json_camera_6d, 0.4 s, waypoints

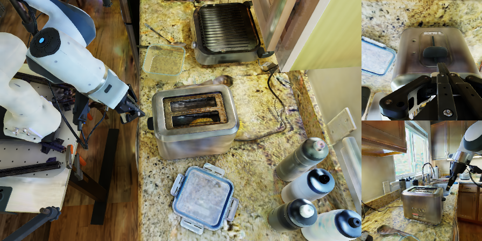R -122 -20 773, 42 38 83, -9 -89 46, 0. Camera 883, -1 -46 -89
{"arm": {"position": [-0.122, -0.020, 0.773], "rotation": [-0.905, 0.265, 0.333, -0.092, -0.886, 0.455], "gripper": 0.000}}

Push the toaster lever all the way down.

{"arm": {"position": [-0.107, 0.006, 0.831], "rotation": [-0.897, 0.293, 0.331, -0.120, -0.882, 0.456], "gripper": 0.000}}
